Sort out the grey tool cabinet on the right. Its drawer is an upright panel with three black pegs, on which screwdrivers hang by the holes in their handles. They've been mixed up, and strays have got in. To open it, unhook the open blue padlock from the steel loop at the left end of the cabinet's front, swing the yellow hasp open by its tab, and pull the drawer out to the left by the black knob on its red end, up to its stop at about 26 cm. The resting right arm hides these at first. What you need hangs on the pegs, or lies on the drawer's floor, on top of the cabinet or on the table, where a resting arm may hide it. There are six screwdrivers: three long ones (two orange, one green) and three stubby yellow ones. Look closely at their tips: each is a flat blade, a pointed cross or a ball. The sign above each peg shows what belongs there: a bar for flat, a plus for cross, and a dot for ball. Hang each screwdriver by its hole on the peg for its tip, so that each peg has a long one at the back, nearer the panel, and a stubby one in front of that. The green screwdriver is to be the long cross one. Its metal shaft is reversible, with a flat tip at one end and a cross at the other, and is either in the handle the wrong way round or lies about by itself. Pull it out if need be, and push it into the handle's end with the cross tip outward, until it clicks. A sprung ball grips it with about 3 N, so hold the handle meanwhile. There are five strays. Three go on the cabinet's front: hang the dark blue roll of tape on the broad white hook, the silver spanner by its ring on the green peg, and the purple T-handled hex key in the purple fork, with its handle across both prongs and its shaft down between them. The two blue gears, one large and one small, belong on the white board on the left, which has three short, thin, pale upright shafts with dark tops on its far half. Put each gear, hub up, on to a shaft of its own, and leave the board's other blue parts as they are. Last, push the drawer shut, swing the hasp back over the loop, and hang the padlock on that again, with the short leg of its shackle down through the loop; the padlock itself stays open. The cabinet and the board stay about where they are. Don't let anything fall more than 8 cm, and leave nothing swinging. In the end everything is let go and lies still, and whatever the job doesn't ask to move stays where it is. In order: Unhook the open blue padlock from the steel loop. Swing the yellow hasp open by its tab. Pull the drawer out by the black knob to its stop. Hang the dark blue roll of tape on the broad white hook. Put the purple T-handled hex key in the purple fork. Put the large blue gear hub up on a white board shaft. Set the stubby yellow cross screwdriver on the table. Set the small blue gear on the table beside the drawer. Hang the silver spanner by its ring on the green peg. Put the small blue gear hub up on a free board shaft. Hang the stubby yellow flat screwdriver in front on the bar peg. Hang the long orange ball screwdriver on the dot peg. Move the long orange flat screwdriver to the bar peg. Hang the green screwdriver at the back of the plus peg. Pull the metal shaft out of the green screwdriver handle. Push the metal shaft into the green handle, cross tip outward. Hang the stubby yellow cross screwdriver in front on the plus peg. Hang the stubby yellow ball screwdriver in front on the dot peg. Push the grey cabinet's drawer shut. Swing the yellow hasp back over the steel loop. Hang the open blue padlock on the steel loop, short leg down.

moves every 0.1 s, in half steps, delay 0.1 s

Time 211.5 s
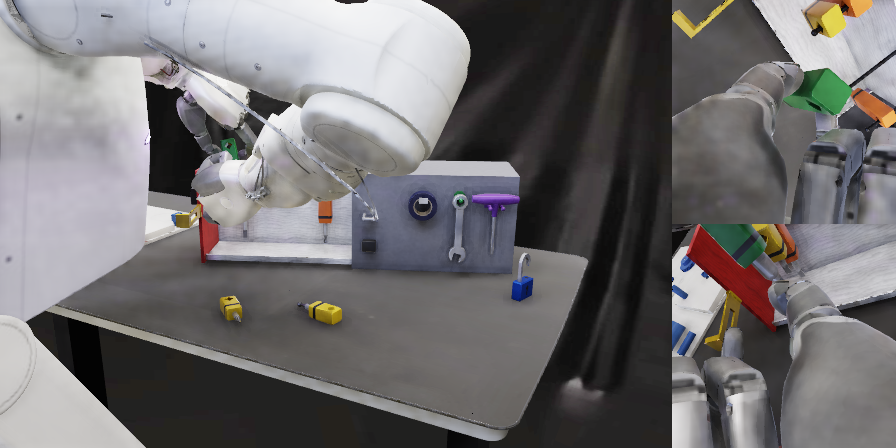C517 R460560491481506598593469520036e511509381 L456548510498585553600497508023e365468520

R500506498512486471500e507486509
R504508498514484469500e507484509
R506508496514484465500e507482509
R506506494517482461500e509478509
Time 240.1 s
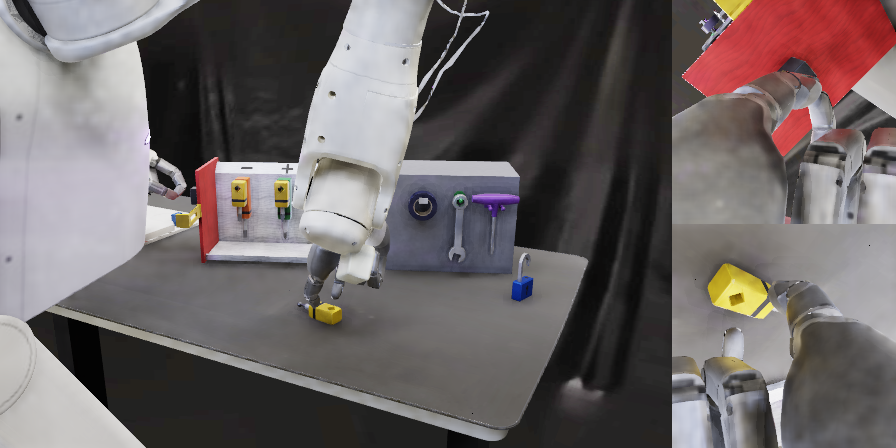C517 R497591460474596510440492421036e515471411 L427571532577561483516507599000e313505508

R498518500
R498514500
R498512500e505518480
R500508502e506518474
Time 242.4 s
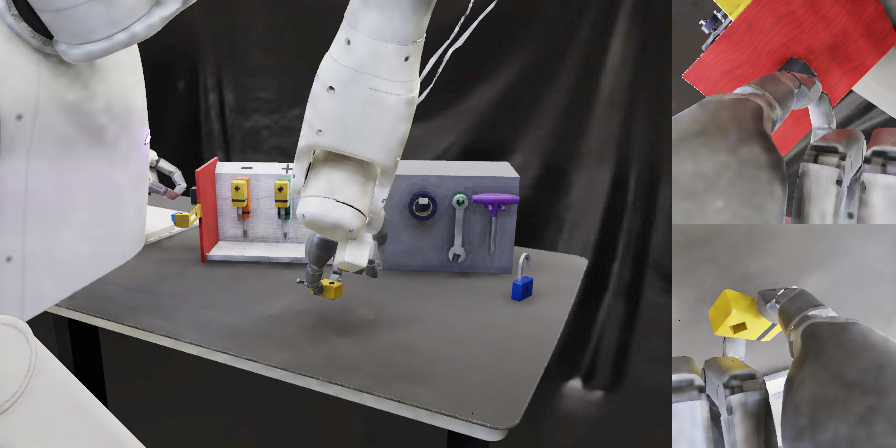C517 R496585460474596510439491421020e515469401 L427571532577561483516507599000e313505508

R500494500
hold
hold
hold
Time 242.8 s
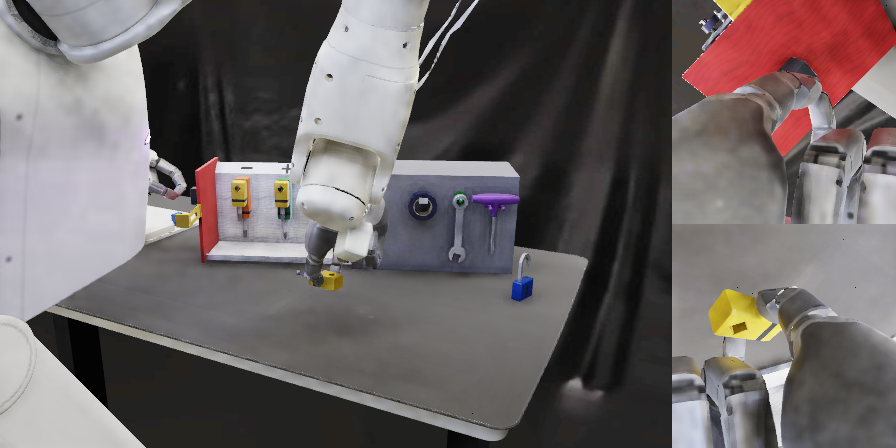C517 R496583460474596510440491421020e514466401 L427571532577561483516507599000e313505508

R500500502e500500502
R500500504e500502504
R497500510500504504490e502504504
R495502514500508506490e502508506
R493502518501510508490e503510508
R491502521501512510490e503512508
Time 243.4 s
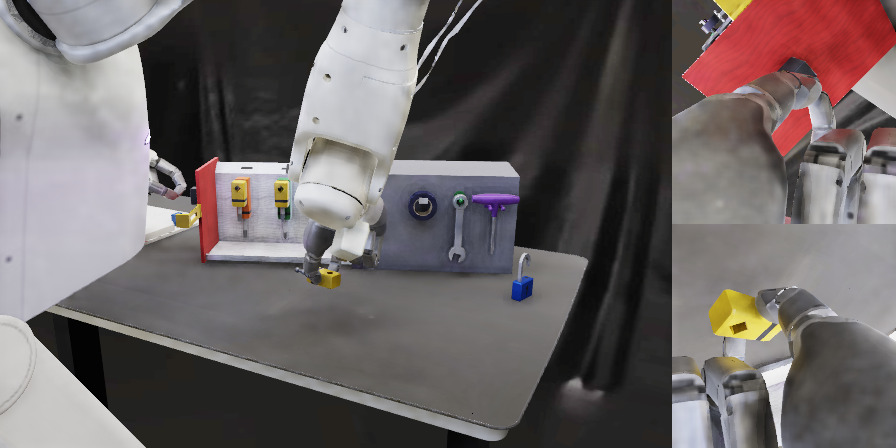C517 R495583463470595511436489424020e515467402 L427571532577561483516507599000e313505508

R488502525501514510490e503514510
R488504527501516512490e503516510
R486504529501518516490e503518510
R484502533503520518490e505520512
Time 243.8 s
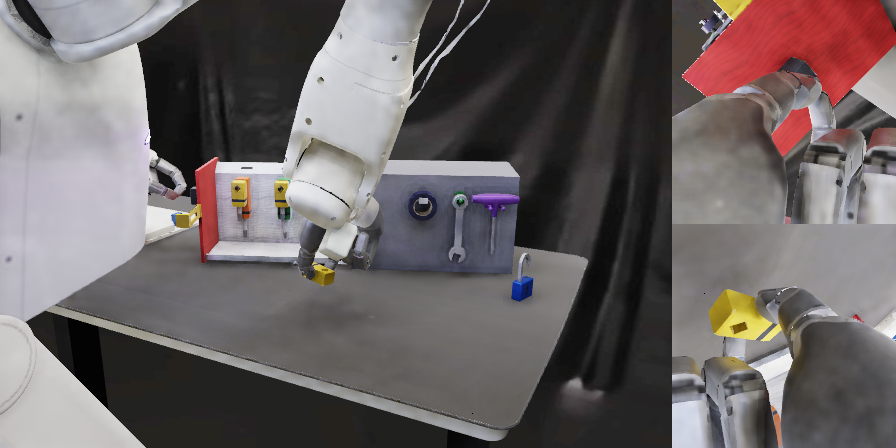C517 R493584469463591516429483432020e515471404 L427571532577561483516507599000e313505508

R482502537503522518490e505522512
R479504539501524520490e505526512
R479502539501526522490e503526512
R479502539500528526490e503528510
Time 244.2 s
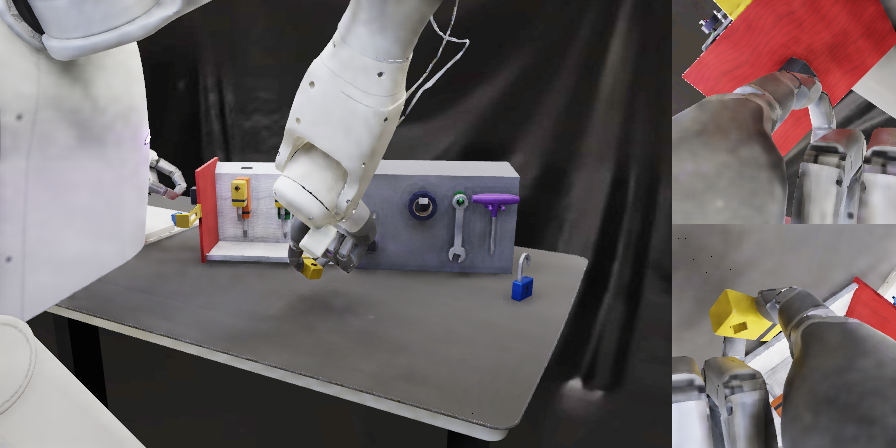C517 R489584476454585524422473444020e516475406 L427571532577561483516507599000e313505508

R477502543500530528490e503530510
R475502542500532528490e503532510
R475500540500534530490e501532510
R475500538498534532490e501532508
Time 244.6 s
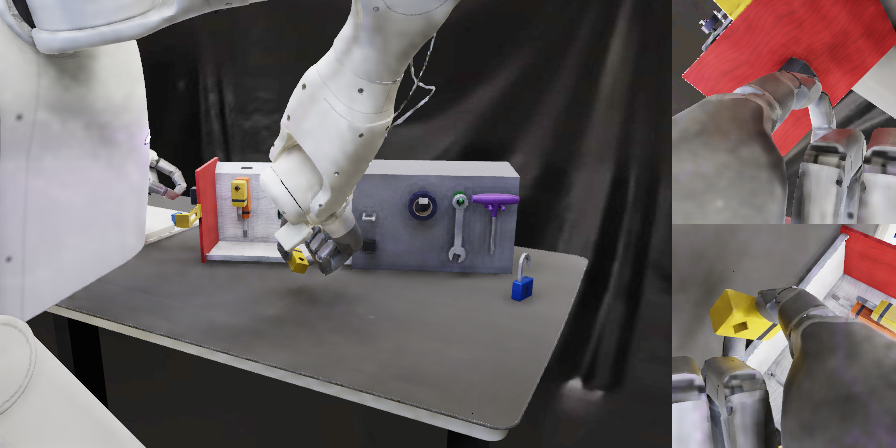C517 R483584486443573538418453466020e517483409 L427571532577561483516507599000e313505508

R475500540496536534490e502536506
R477500539496538538490e500536504
R480498535496538538490e500536502
R480498535495538540490e498538500
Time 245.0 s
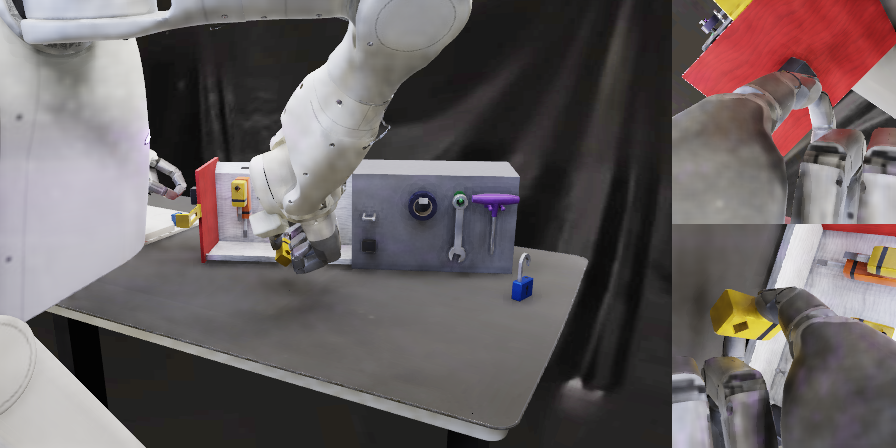C517 R479584494438559551426434487020e517489410 L427571532577561483516507599000e313505508

R482498533493540542490e498538500
R482498531491540542490e496538498
R484498527491540542490e496538496
R486496525491540544490e494536494
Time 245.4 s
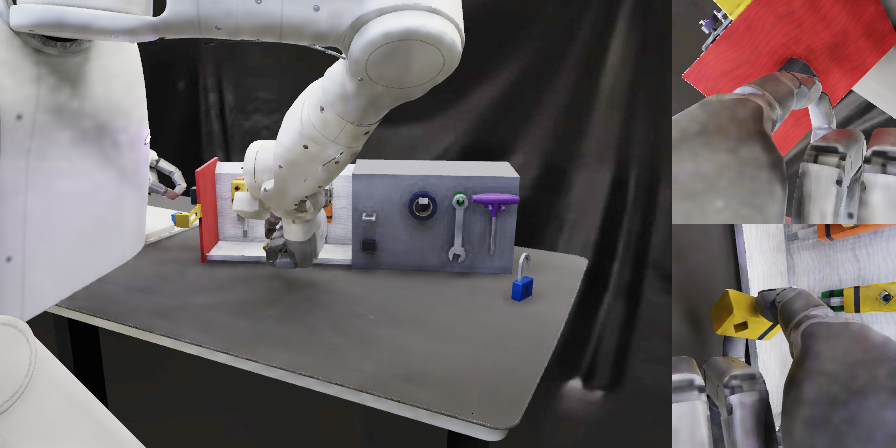C517 R474583502441541569455412513020e516498410 L427571532577561483516507599000e313505508

R490496523489540545490e495536492
R493496522489540547490e493536490
R495494520489540547490e493534488
R499494516489540547490e493532486
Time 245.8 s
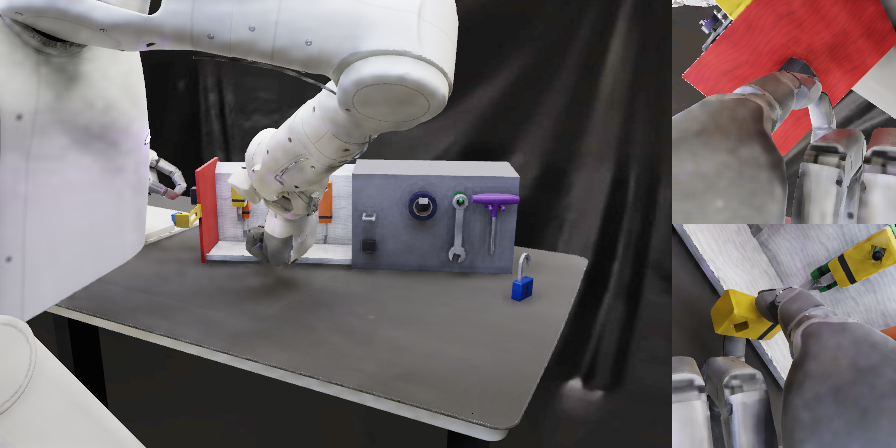C517 R472582506450529582490404528020e515505408 L427571532577561483516507599000e313505508

R503492514489540547490e491532483
R505492512489538547490e491532483
R507490512489536547490e491530481
R509490509489536545490e489528481
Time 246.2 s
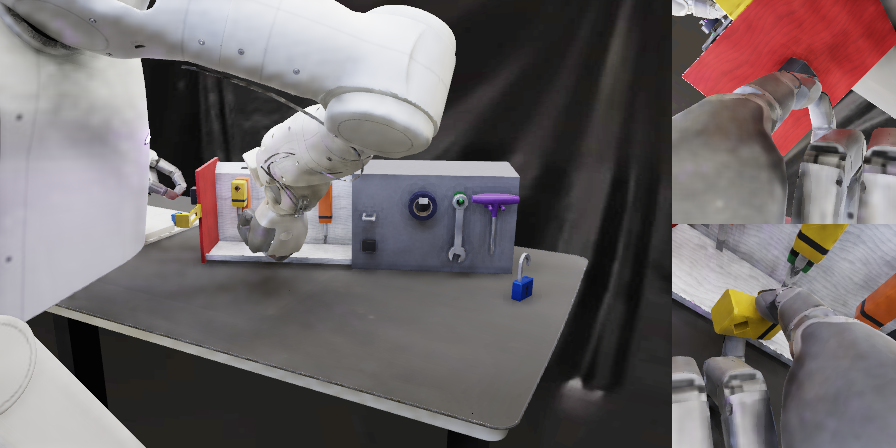C517 R473580510467521592534412532020e513512404 L427571532577561483516507599000e313505508

R514490507489534545490e489526479
R518490505489532545490e489522479
R518488503491532546490e491520479
R522488503491530544490e489520479
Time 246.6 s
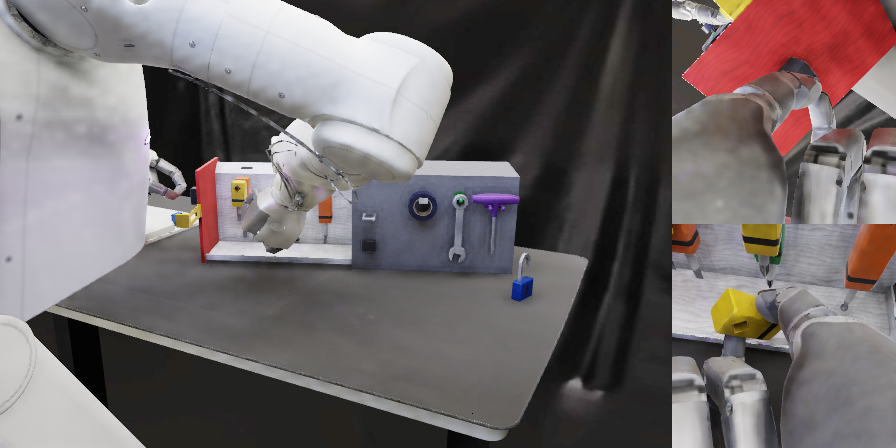C517 R476577511487520597573436523020e511518400 L427571532577561483516507599000e313505508

R524486502493530542490e489518479
R524486500495528540490e491516477
R528486500496526538490e491514479
R528486500496524536490e491512481
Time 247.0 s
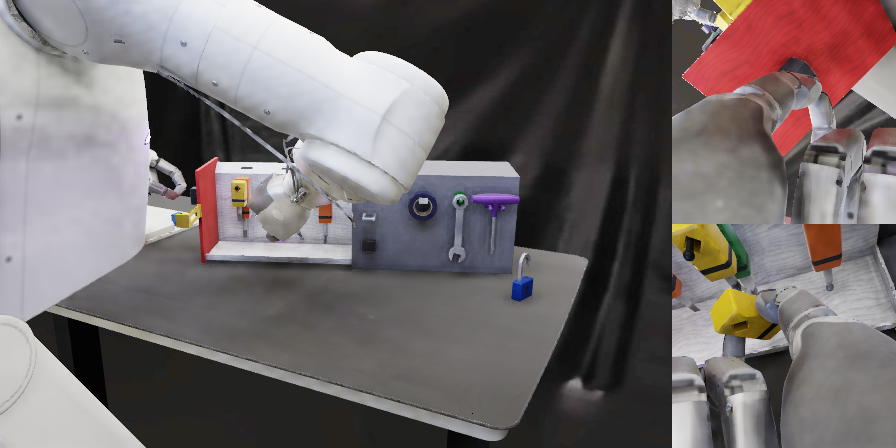C517 R482573512501523597593463508020e508521395 L427571532577561483516507599000e313505508

R528488498496522532490e491510481
R528488496496520530490e491510481
R528488494498518528490e493508482
R528488496500516524490e493506484
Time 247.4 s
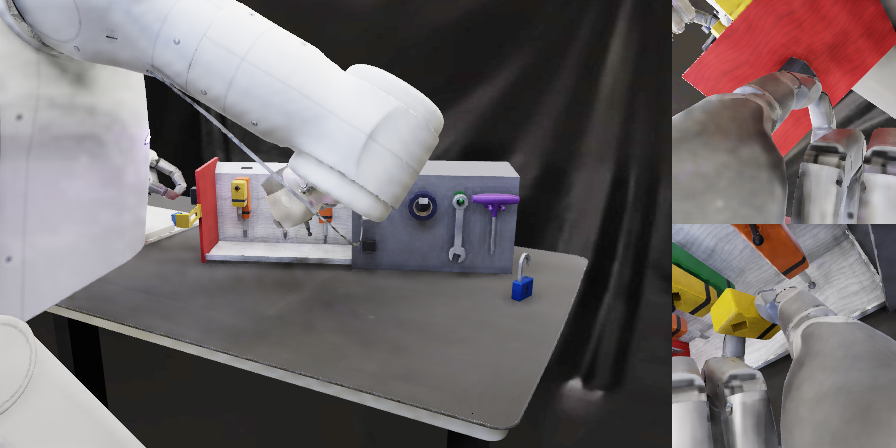C517 R488570511510526596599485493020e507523391 L427571532577561483516507599000e313505508

R524488496499514522490e495506486
R520490495499512520490e495504488
R518494495501510516490e497504490
R516494497501508512490e497502492
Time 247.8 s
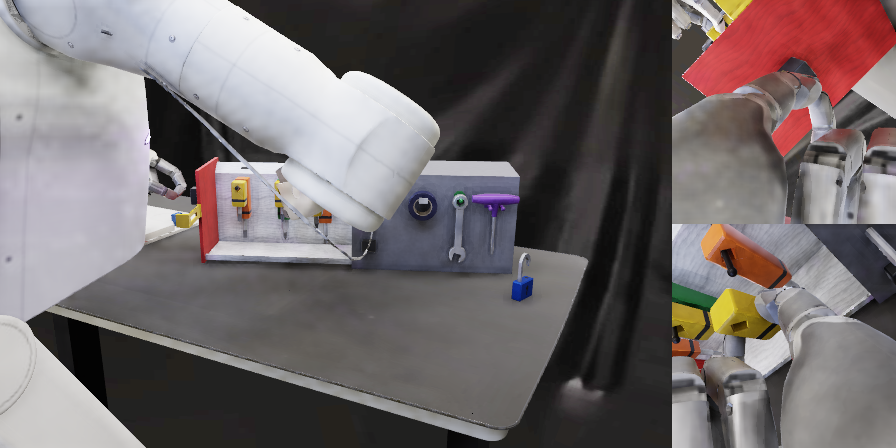C517 R493568510515528595599500484020e506525389 L427571532577561483516507599000e313505508

R512496497499506508490e498502494
R506498498500504504490e498502496
Re500500498
hold
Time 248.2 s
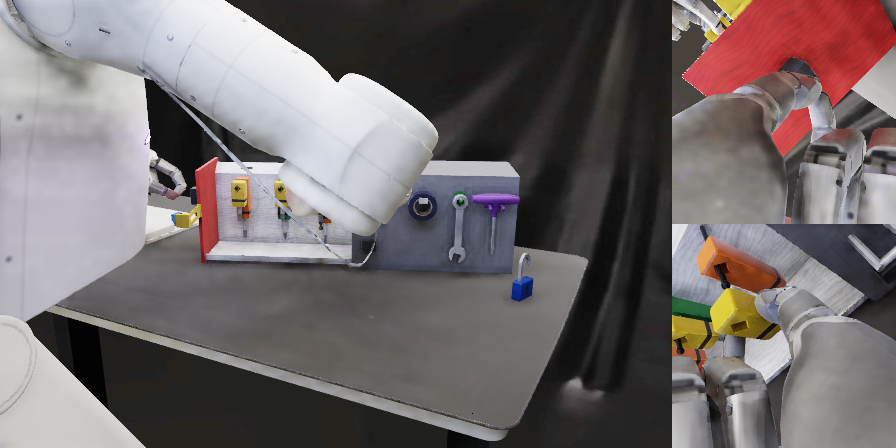C517 R494568510517529594598504481020e505525388 L427571532577561483516507599000e313505508

hold
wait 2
R504498504502498502490
R505498510506494504490
R501500514506498502490
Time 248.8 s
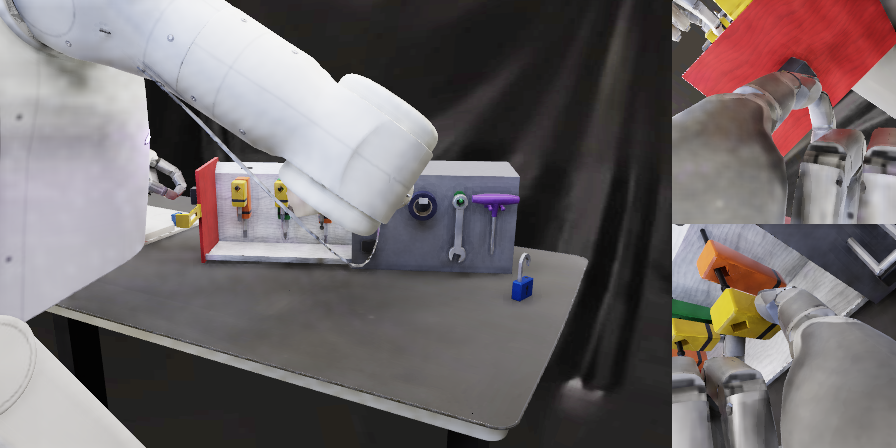C517 R495567511515527595598506483020e505525389 L427571532577561483516507599000e313505508

R499500514502504500490
R501500512e509490511
R501498512500502500490e511486513
R503500510500504500490
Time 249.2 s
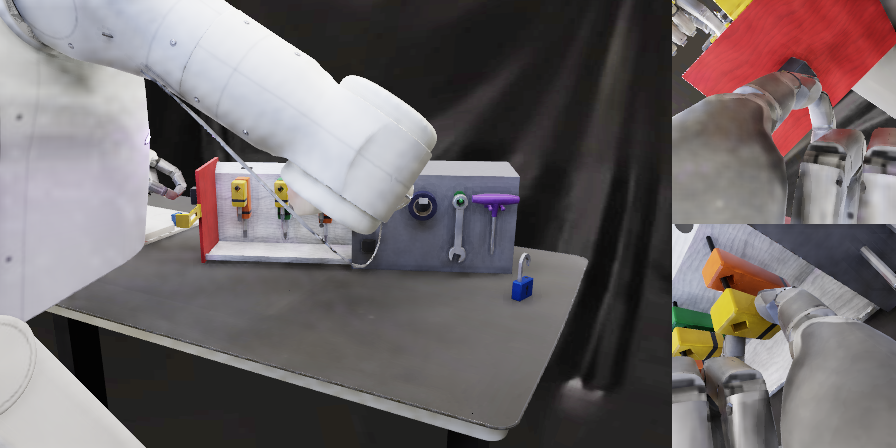C517 R495567514517526595598506481020e506525391 L427571532577561483516507599000e313505508

R501502510
R499500508500502500490
R499500508
R499500508500502500490
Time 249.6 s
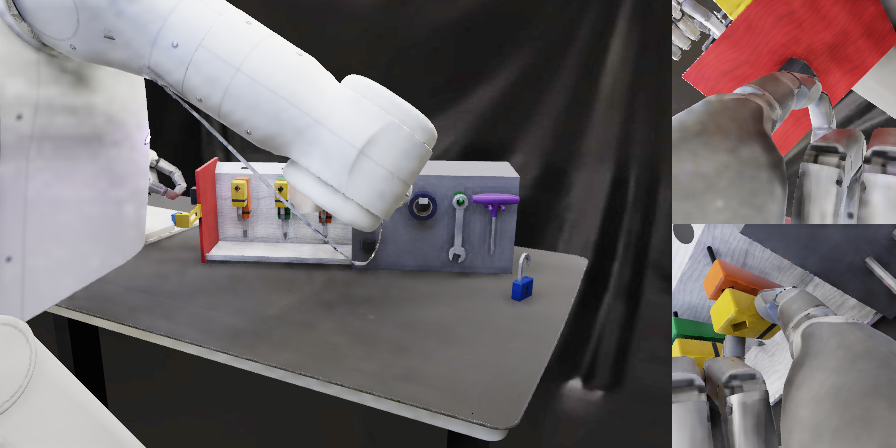C517 R495567516519526595598506479020e506525393 L427571532577561483516507599000e313505508

R500500506e506492506
R499500508500504500490e508490507
R501500508
R500500504
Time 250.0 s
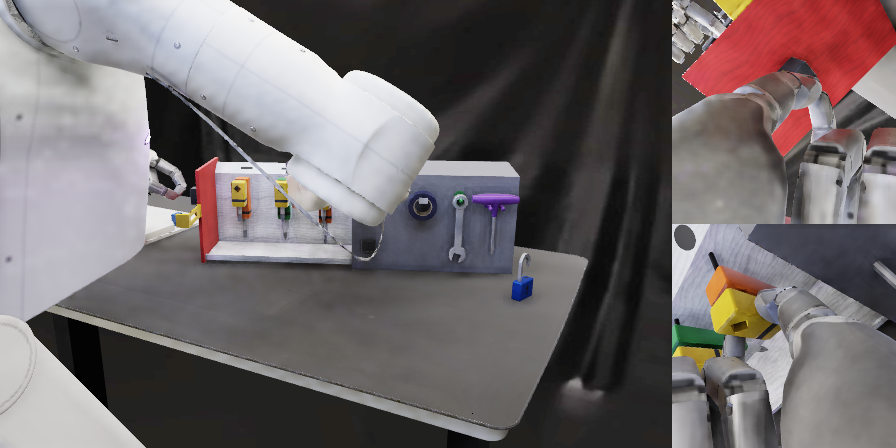C517 R495567517521526594597506477020e506525394 L427571532577561483516507599000e313505508

R500500504
R502502506500502500490
R499502508
R499500508500502500490
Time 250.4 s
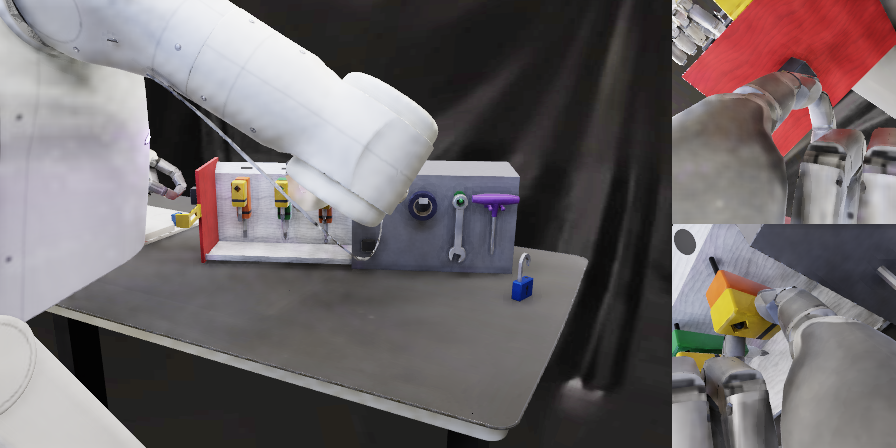C517 R495567518522526594597506476020e506525395 L427571532577561483516507599000e313505508

R499500508
R500500506500502500490
hold
hold
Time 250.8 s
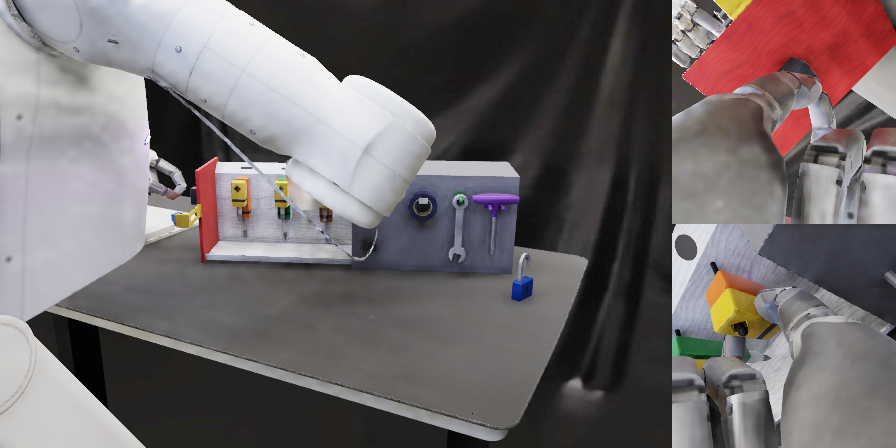C517 R496567520523526594597506475020e506526396 L427571532577561483516507599000e313505508

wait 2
R500502504498502500490
R501502508498506500490
R501500510500506500490
R499500510500506500490
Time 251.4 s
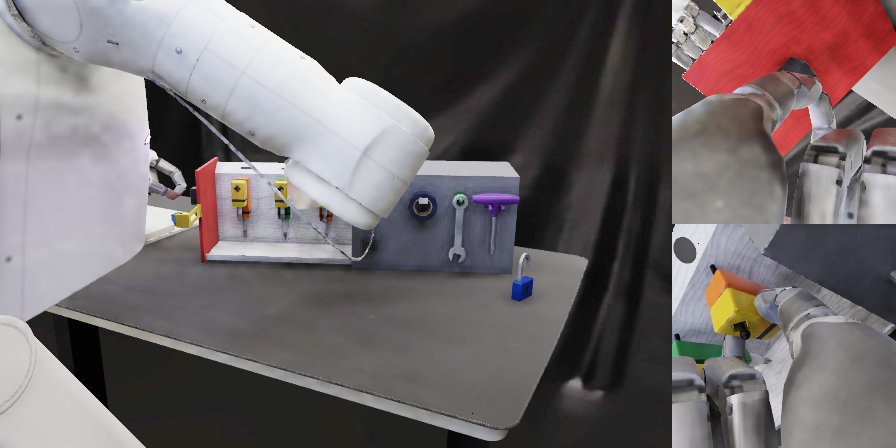C517 R495567521525527593596506472020e506526396 L427571532577561483516507599000e313505508

R500500506
hold
R500500500500500500519
R500500500500500500519
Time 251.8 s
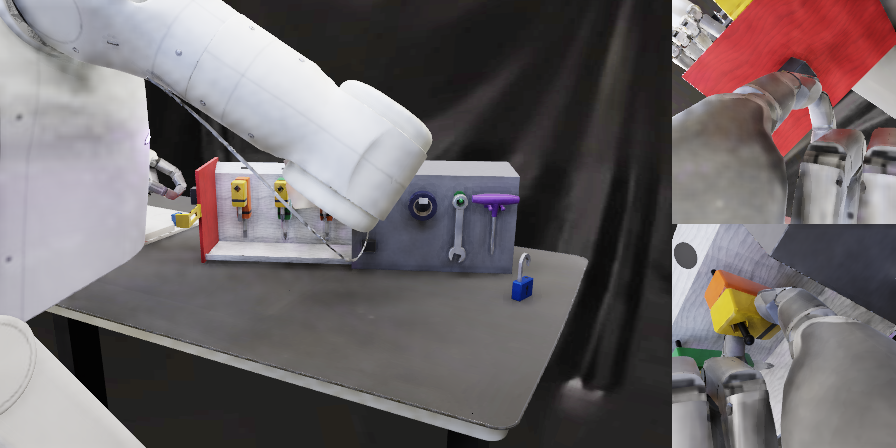C517 R496567522527527592595506470020e505527397 L427571532577561483516507599000e313505508

R500500500500500500513
hold
hold
hold
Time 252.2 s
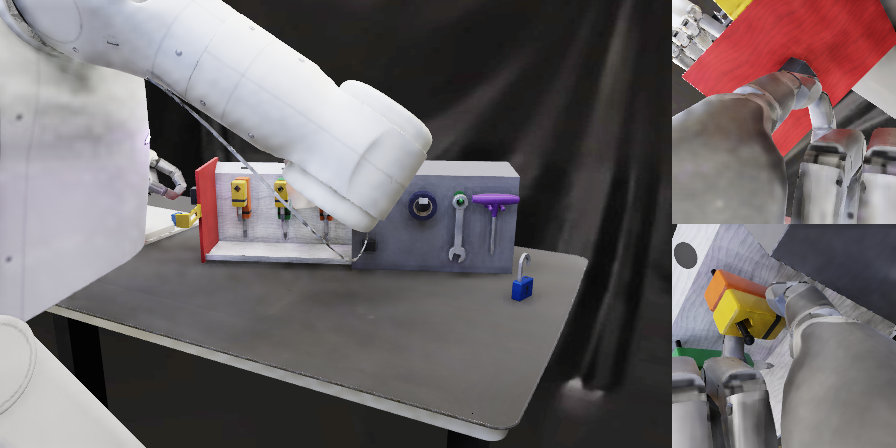C517 R495567522527527592595506470032e505527397 L427571532577561483516507599000e313505508

hold
R499500488
R499498478
R501500486
R501498488
R499494482
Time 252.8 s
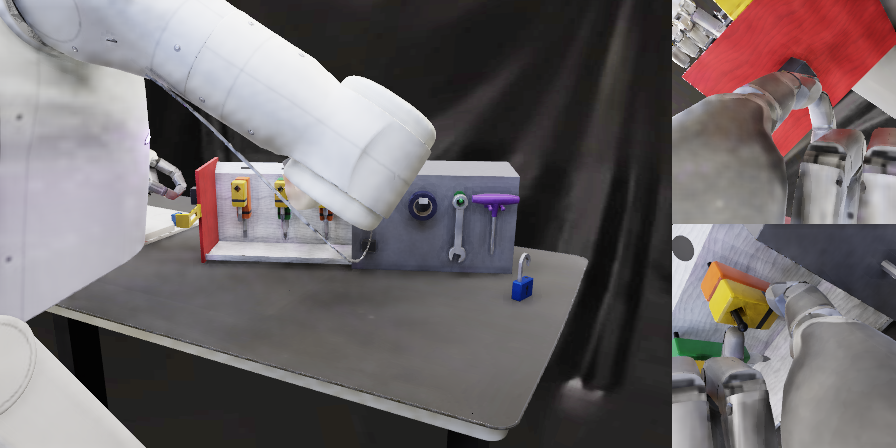C517 R495567518527527593595506471032e506525394 L427571532577561483516507599000e313505508

R501494480
R499496484
R499496486
R501496486
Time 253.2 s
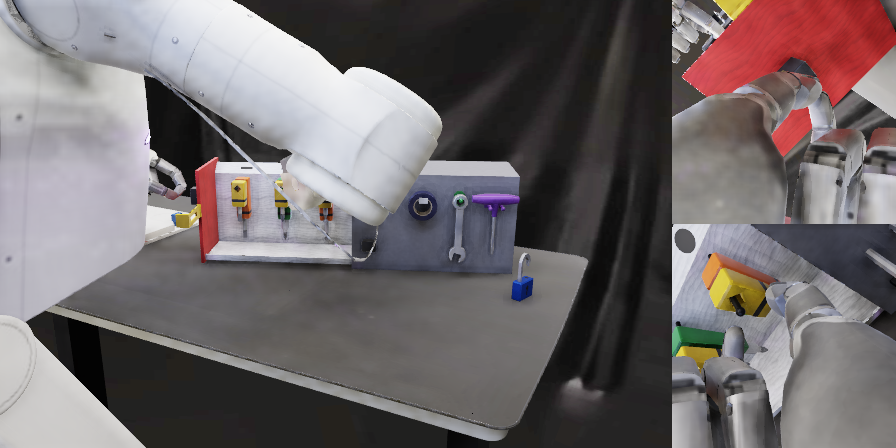C517 R495566515527527592595506470032e507523390 L427571532577561483516507599000e313505508

R501496488
R501498488
R501498492
R507488482500500500466e499494480
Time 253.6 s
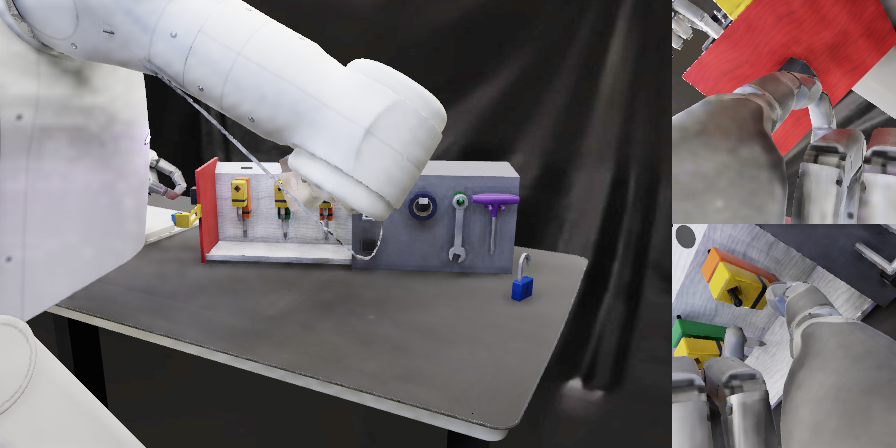C517 R495566513527527592595506470033e507522388 L427571532577561483516507599000e313505508

R512478469500500500466e504480468
R507488478500500500493
R502498494
hold
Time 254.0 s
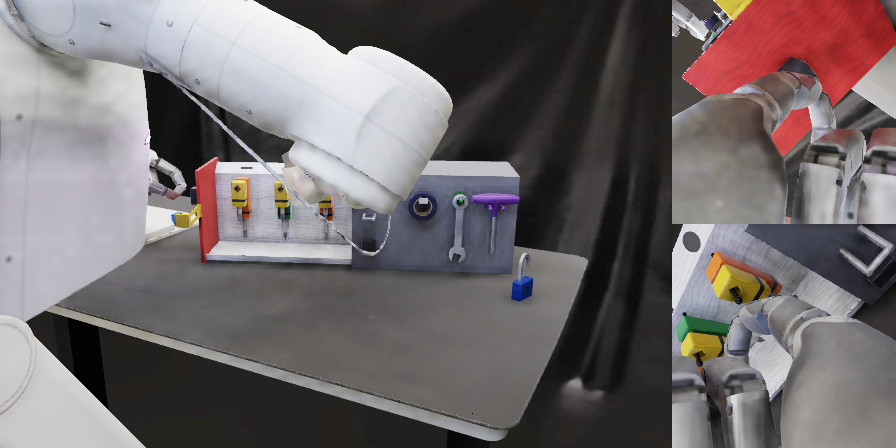C517 R496563508527527593595506471000e508519385 L427571532577561483516507599000e313505508

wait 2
R500500500500500496500e500498500
R498506500499496490500e502496504
R494514500497494482500e506492506
R490518499498490474500e507488510
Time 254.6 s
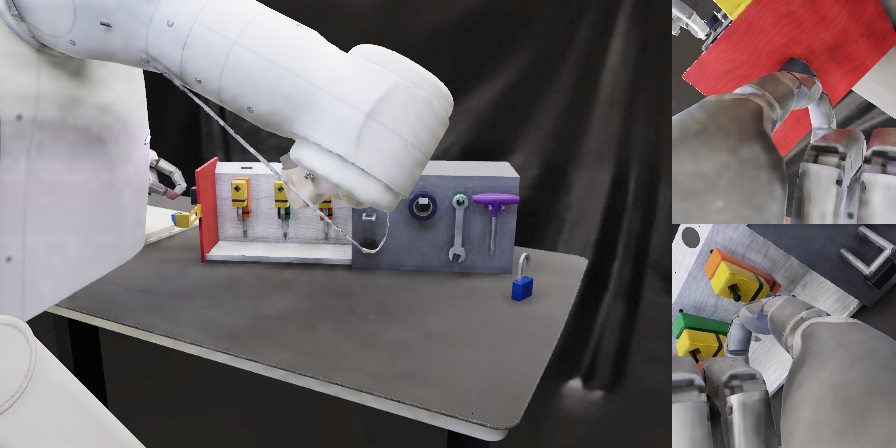C517 R495564508527526593596501472000e508519385 L427571532577561483516507599000e313505508

R490522497496488466500e509486513
R492524495497486460500e511482513
R496524494497484456500e513478513
R501524490499482450500e513476513
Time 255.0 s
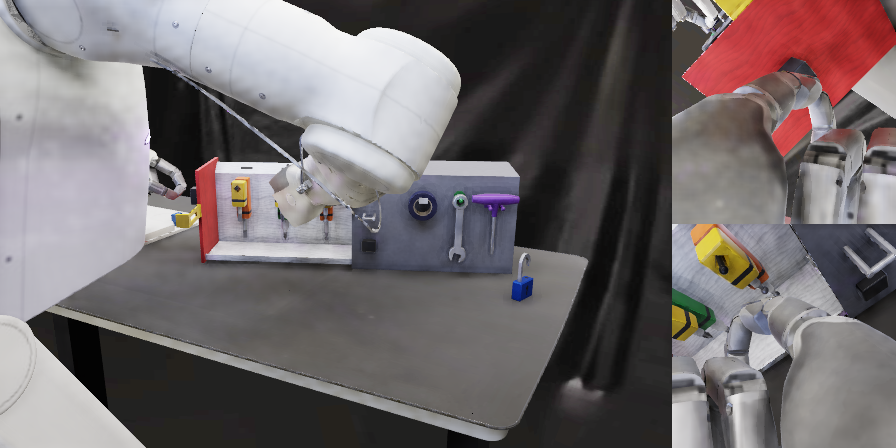C517 R493570507523521595594470484000e511515388 L427571532577561483516507599000e313505508

R505522488502480446500e513472511
R509516487502478444500e513470511
R511512485504478444500e512470507
R513508483506478444500e510468505
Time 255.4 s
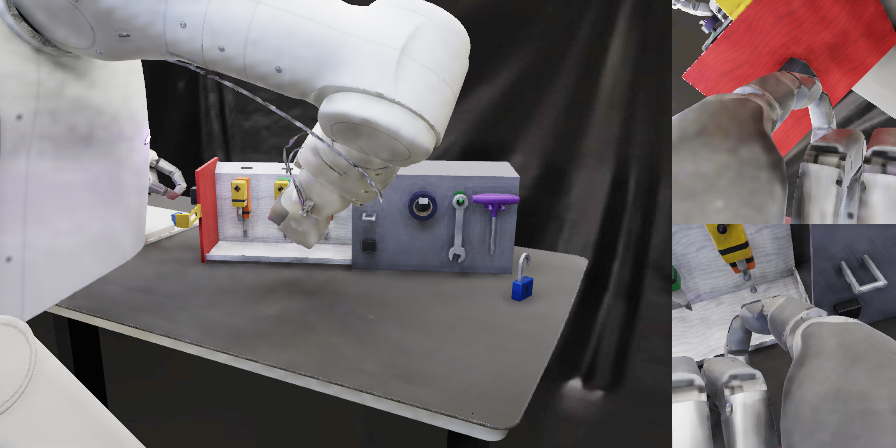C517 R495574504514511598575434497000e513508390 L427571532577561483516507599000e313505508

R513506479508476444500e510466503
R513500479509474447500e508468501
R512498477507474450500e506470496
R508496474509476454500e504472494
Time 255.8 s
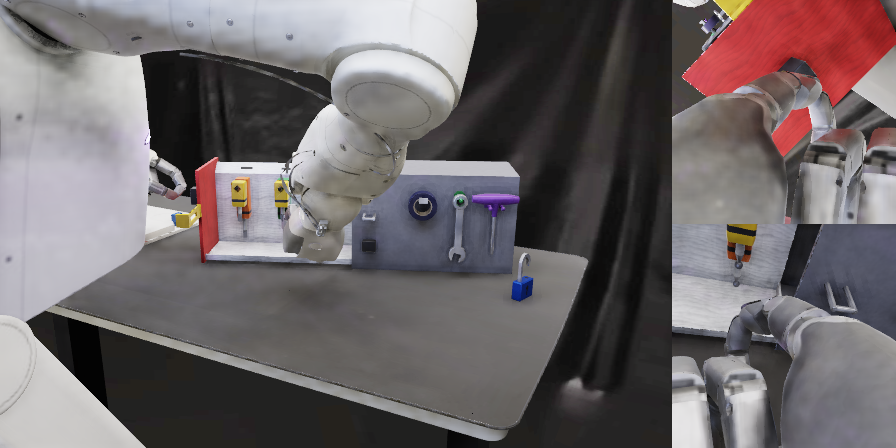C517 R497575499497503600542409504000e515502390 L427571532577561483516507599000e313505508

R504496472511474459500e504472494
R500494474508476464500e503476492
R498494476508478468500e503480492
R495494478508480472500e501482492
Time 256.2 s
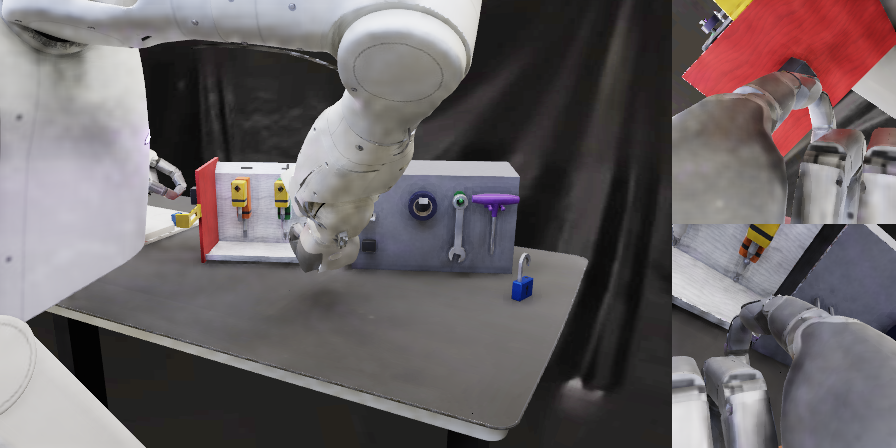C517 R497574494479500598514401503000e516497389 L427571532577561483516507599000e313505508

R493496480507482478500e501486492
R493496482507486484500e500488494
R495496486505490488500e500492494
R496498494503494492500e500496496
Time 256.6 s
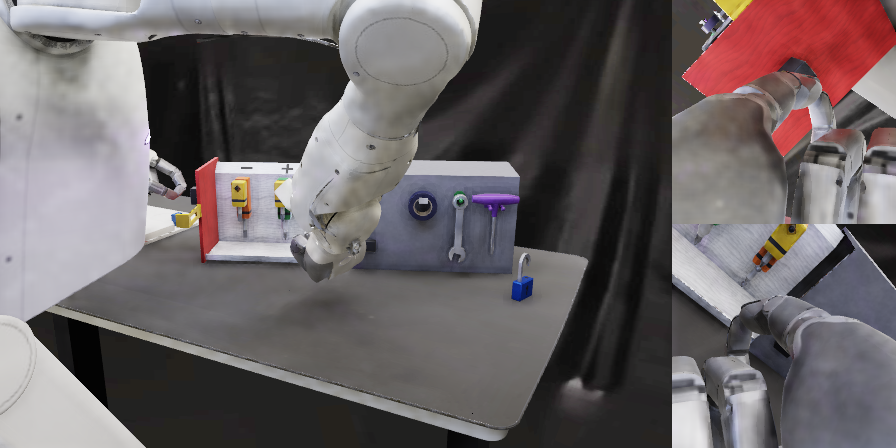C517 R496574489468499595501400500000e516494388 L427571532577561483516507599000e313505508

Re500498500
hold
hold
hold
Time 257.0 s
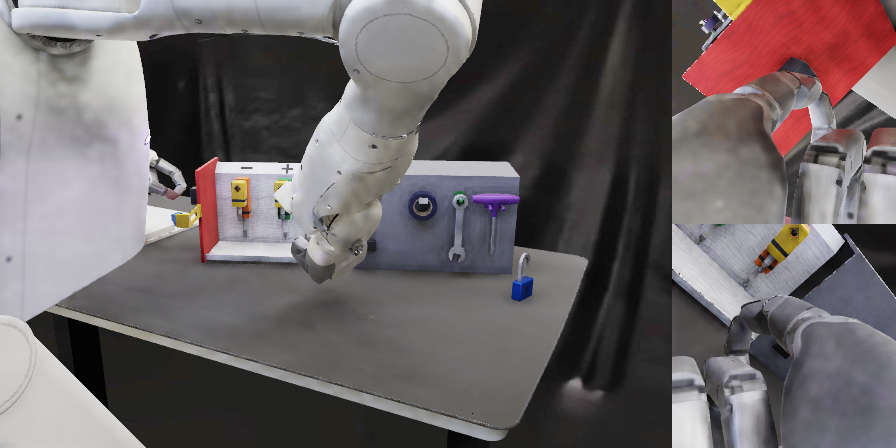C517 R496574489468500595500400499000e516494387 L427571532577561483516507599000e313506508

hold
L510504499
L522508497
L522508495
L518504495
L516502497
